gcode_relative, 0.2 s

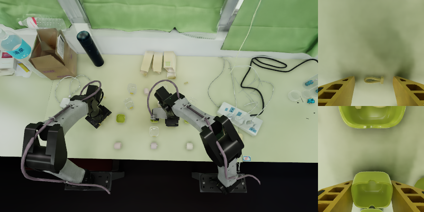R 303 -79 19, 0 -2 -100, 100 0 0, 43. L 296 279 13, -2 0 -100, 78 -62 -1, 49. Camera 70 -26 903, 32 1 -95, 1 -100 -1

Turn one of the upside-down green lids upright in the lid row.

T1 G91 G1 X0.0 Y0.0 Z0.0 A0.0 B0.0 C0.0 S30.3
T2 G91 G1 X-0.4 Y-0.1 Z-0.1 A0.0 B0.0 C0.0 S49.1
